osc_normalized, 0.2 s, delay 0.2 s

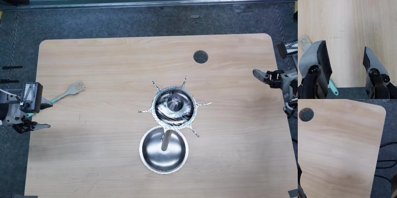R 560 -348 149, 79 21 -58, 25 -97 -1, 126. L 425 270 148, 3 -72 -69, -100 3 -7, 46. Camera 176 12 932, 35 -1 -94, -2 -100 0

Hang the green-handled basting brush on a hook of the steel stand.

[0.000, 0.000, 0.000, 0.000, 0.000, 0.000, -1.00, 0.020, 0.032, -0.037, 0.129, -0.027, -0.453, 0.27]
